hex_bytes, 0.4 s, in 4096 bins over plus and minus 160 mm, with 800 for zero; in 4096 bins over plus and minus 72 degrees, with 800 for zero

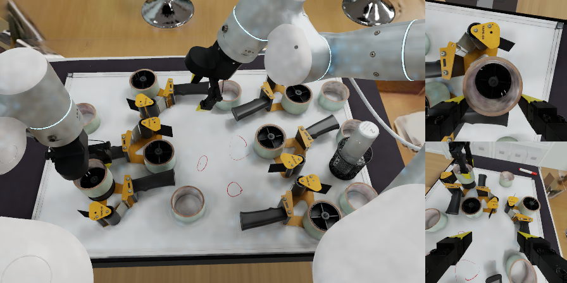R -41 718 571, -47 88 -2, -17 -7 98, 86. L -308 796 399, 3 100 3, -98 3 -19, 83. Camera 894, 0 86 51, 100 0 0

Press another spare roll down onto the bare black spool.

8008008008008008000007FA80293480080080072D
